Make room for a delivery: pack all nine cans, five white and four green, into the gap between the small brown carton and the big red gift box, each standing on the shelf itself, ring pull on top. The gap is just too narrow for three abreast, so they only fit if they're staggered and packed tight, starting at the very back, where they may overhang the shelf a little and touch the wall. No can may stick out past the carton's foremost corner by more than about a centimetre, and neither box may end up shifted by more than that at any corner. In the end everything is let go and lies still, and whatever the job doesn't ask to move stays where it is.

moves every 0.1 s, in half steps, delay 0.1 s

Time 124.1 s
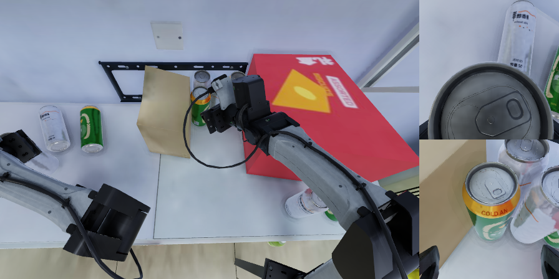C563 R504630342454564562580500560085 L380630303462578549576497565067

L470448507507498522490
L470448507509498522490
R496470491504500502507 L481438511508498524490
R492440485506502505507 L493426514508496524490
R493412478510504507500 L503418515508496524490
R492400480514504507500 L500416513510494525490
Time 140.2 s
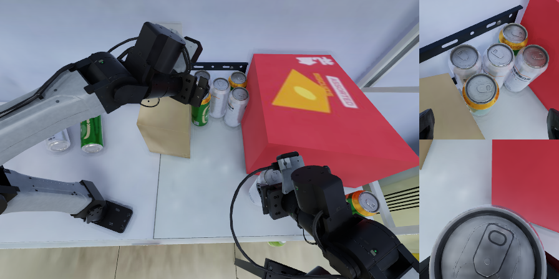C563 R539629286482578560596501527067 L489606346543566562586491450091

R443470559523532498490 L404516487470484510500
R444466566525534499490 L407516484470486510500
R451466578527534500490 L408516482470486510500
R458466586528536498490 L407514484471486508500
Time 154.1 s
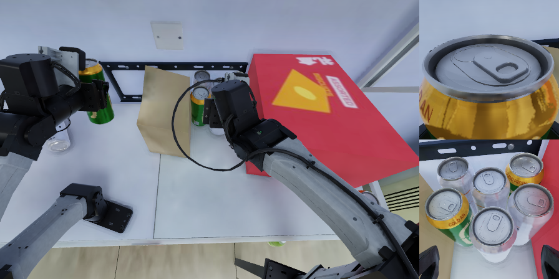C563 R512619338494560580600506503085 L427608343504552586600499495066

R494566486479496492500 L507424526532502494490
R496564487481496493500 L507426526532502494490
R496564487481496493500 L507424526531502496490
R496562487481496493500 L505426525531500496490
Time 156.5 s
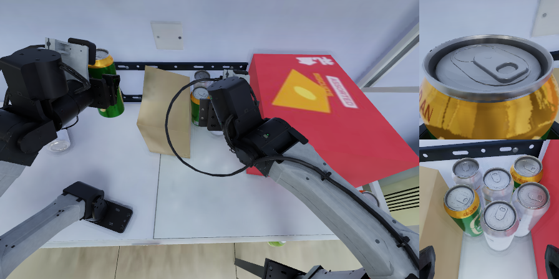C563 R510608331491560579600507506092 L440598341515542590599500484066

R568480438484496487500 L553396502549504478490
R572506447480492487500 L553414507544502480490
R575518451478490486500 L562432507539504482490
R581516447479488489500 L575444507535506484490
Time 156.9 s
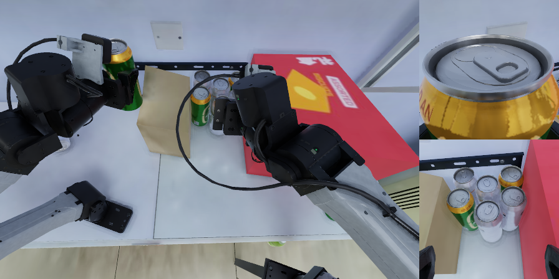C563 R519598322491561579600507506092 L452589339526527592596500473066

R557508455484488492500 L558452509528504485490
R554506456488486494500 L555452506526502484490
R557514455487486495500 L559450499528502481490
R574520452485486495500 L573450493528506481490
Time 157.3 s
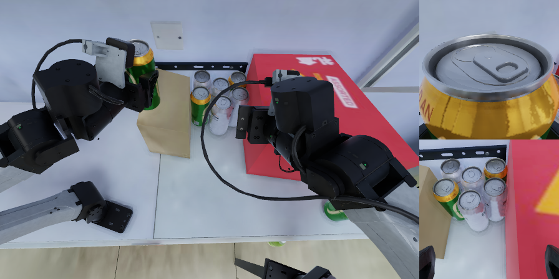C563 R530596316490563577599506509092 L464588339534522592594501465066

R554514460487488495500 L562456493525506481490
R549514457488486496500 L556462495523504482490
R550520456487484498500 L558464492522502480490
R566528450486486497500 L572468487522504480490
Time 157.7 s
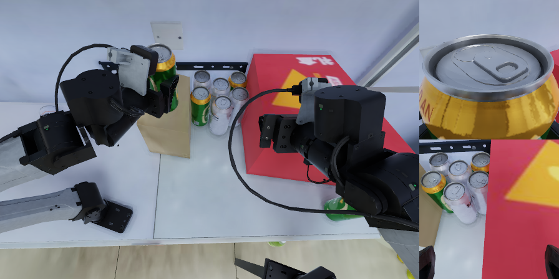C563 R540595311488564576599506510092 L476588336541517590591502458066

R550520458487488498500 L560470488517504480490
R541520456489486499500 L557474489517504480490
R544526453487484498500 L558474487515504479490
R559534447487486500500 L569478484516504477490
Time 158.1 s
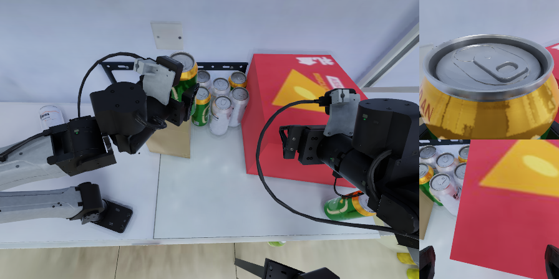C563 R551596306488565575599506511092 L487590333547514587588503453066

R541526456489486499500 L556478486515504479490
R531526453490484502500 L555486485514504478490
R531530453490484502500 L552490486514502478490
R548536446490488502500 L563494483515502476490
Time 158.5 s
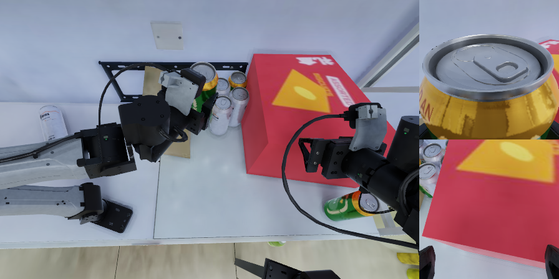C563 R561597300488565575599506511092 L498593330551512585585503448066

R529530456490486502500 L548490486512502477490
R522530457490484502500 L543500486511502479490
R523536455490484502500 L537506490510500476490
R536544447490488502500 L547518488510500476490
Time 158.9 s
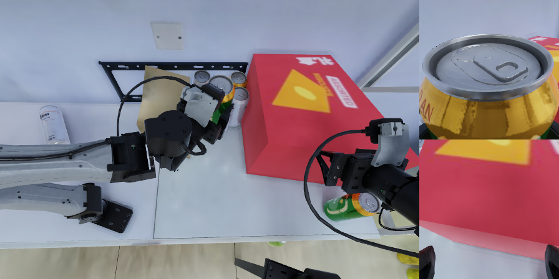C563 R571599294489566574599505510092 L508599327555510583583503445066

R518534455492488503500 L534512490509500478490
R509532460494486504500 L526518489508500479490
R511534461494486504500 L518518491508498479490
R526542453493490505500 L522530491508498479490
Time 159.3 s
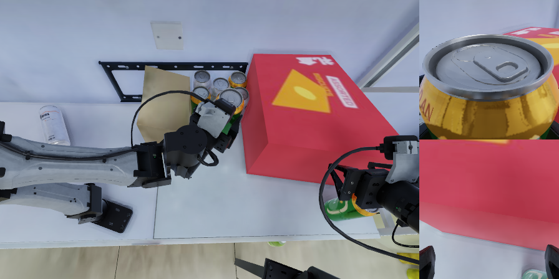C563 R578603288492567574600503508092 L514608326556510583583504444066

R516536461493490505500 L518526491507500481490
R510534463495488504500 L515534492508506484490
R511534461497488505500 L512532495509510482490
R522538453498494504500 L517538493509514482490
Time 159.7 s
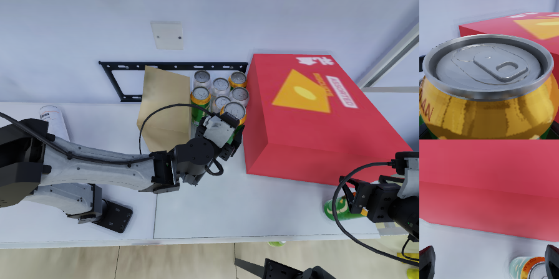C563 R586608282495568573600502505092 L518619325556510582582505443066

R507530465499490506500 L516522490509514482490
R507534465498490508500 L515524497509516482490
R516538463499492511500 L515520505510520480490
R527546460498498513500 L516524508510520480490
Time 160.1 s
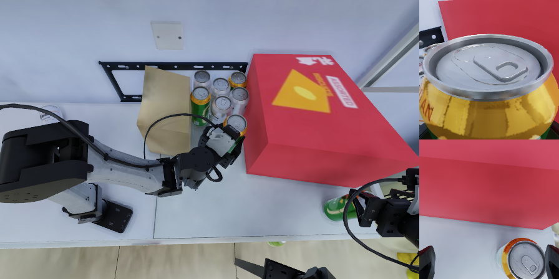C563 R593612276500568573600499501092 L521631324562512578577507437066

R521542459501496512500 L520514514510518480490
R514536464503494511500 L523492516512514477490
R507528468506494510500 L525468517512512472490
R498520477508492511500 L525452517513508471490
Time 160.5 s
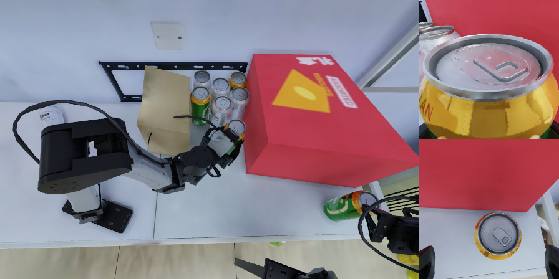C563 R602618268506570571600498494092 L523643328566515573573509432066

R493518487509492509500 L520438510513506471490
R492516494509492509500 L513434502513506471490
R490516497509494509500 L504436497512504472490
R494512499510496507500 L501442498512502477490
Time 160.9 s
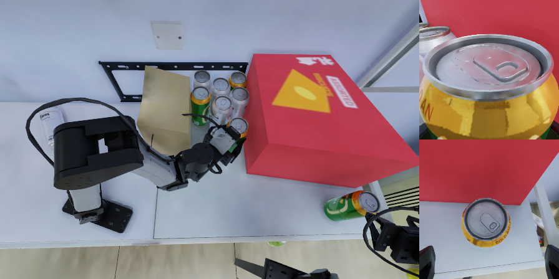C563 R605621265508569572600496493092 L525643330568512572572507431066

R495510502510496507500 L499444497512502477490
R495508502509496509500 L497446496511502479490
R487506504507496513500 L496446498509502478490
R476506503507496517500 L496448498509502478490
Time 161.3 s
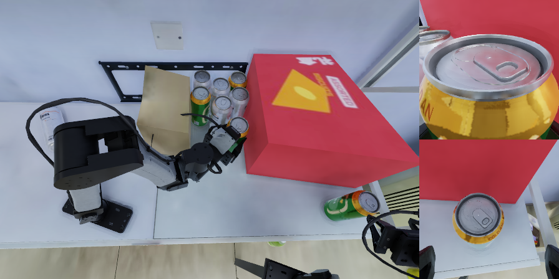C563 R607622264510569572600494493092 L525642329568511572572507431066

R473504504507496517500 L496448498509502478490
R475504505507496517500 L496448498509502478490
R475504505507496517500 L496448498509500478490
R475504505506496519500 L496448498509500478490
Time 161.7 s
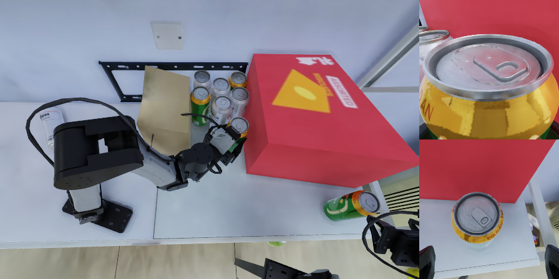C563 R607623264510569572600494493092 L525642329569511572572507431066

R475504505506496519500 L496450498508500479490
R477502506506496519500 L496452498510502480490
R477502506507496517500 L496454498509502482490
R477500506507496517500 L496454498509500482490
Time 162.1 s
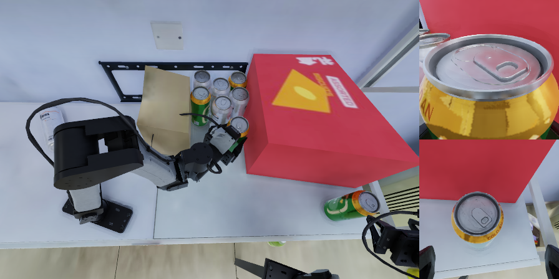C563 R607623264509569572600494493092 L525641329569510572572506431066

R477500506507496517500 L495456497507500481490
R475500505507496517500 L495456497507500481490
R477500506507496517500 L496456498507500481490
R477500506508496515500 L496456498507500481490
R478500504508496515500 L496456498507500481490
R477500506507496517500 L497456496507502481490
R477502506507496517500 L497456496507502481490
R477500506507496517500 L496458498506502483490
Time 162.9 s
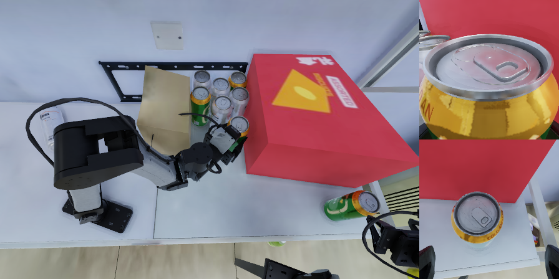C563 R607623264510569572600494493092 L525640329569509572572506431066

R477500506507496517500 L495460497508500484490
R477500506507496517500 L495462497507500486490
R477500506507496517500 L495462497507500486490
R477500506507496517500 L495464497505500485490
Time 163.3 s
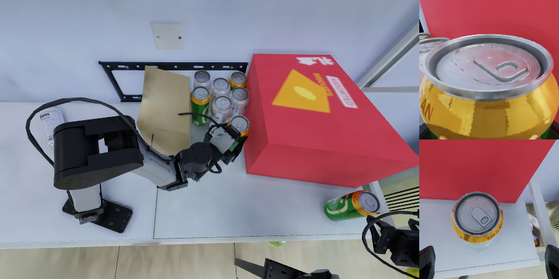C563 R607623264509569572600494493092 L525640329569508572572506431066

R479500505506496514500 L495464497505500485490
R486498502504498509500 L495464497505500485490
R491498500 L495464497505500485490
R494500499 L497464496505502485490
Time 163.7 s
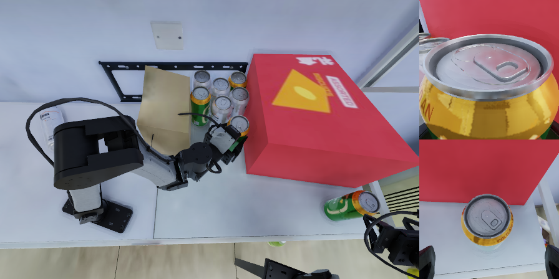C563 R605623265504567574600500494092 L525640329569508572572506431066

R496500500 L496466498507502486490
L496470498505500489490
L496474498505500491490
L496478498504500493490
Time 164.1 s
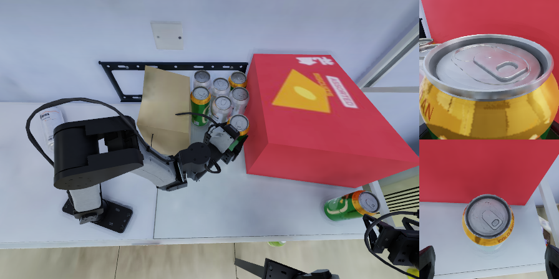C563 R605623265504567574600500494092 L525638329569505572572504431066

L496478498504500493490
R500518513500502496500 L503484513507500490490
R502534526501504489500 L511488528510500489490
R506554541501504489500 L513492540513500488490
R518558548501508489500 L519502546511500492490
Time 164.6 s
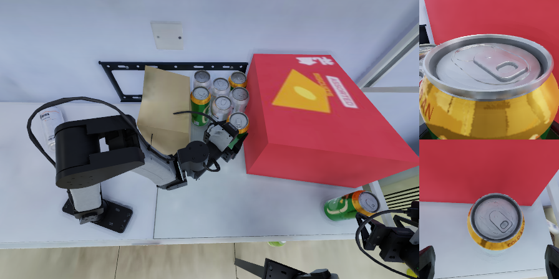C563 R602627267502567574600501496092 L525637332569501573573504431066

R531562545498510495500 L521506533510502494490
R540562541496514498500 L520504517508504493490
R538544531496514498500 L517508506507504495490
R531530523497512496500 L512516504505504496490
